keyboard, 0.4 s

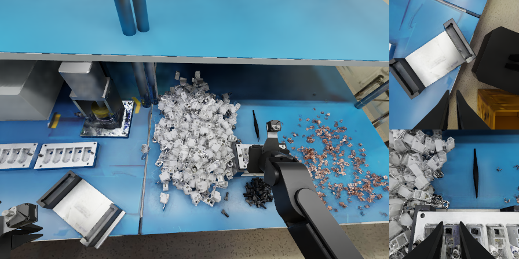R 220 484 221, -2 74 67, 100 1 2, 21. L -273 420 1, 31 94 14, 41 0 -91, 9. Camera 553, 7 86 51, 100 -8 0

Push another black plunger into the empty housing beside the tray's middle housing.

R> a1 f1 x2
